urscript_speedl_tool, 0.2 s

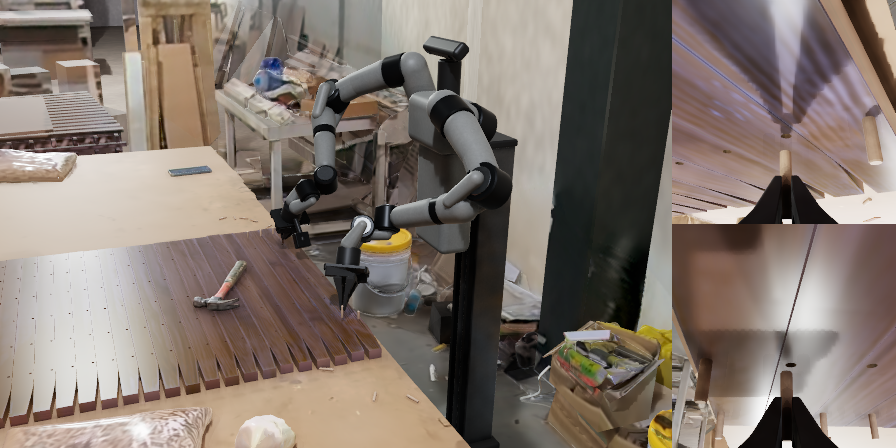R -151 771 2016, -26 84 48, -89 -1 -46, 4. L 16 769 1555, -11 81 -57, 98 1 -18, 4. Camera 826, 0 34 94, 100 0 0

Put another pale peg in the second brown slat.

speedl(in_tool([-0.001, -0.002, 0.003, 0.00, 0.00, 0.00]), a=5) # right
rq_move(253) # right
speedl(in_tool([-0.002, -0.006, 0.002, 0.00, 0.00, 0.00]), a=5) # left
rq_move(252) # left
